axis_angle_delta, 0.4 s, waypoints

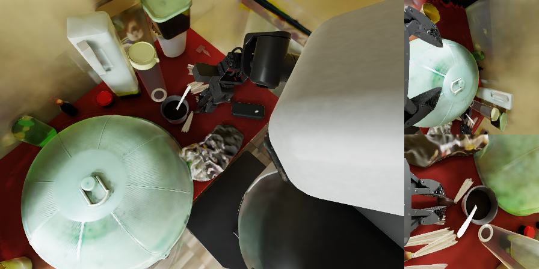R 386 -103 22, 23 44 -87, 87 -49 -1, 19. L 268 447 287, 75 -31 -58, -38 -93 1, 92. Camera 143 135 743, 22 -22 -95, -71 -71 0

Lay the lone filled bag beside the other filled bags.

right position: -0.1 -6.3 5.2; rotation: 0.01 -0.08 1.00 16.1; gripper: 0.7
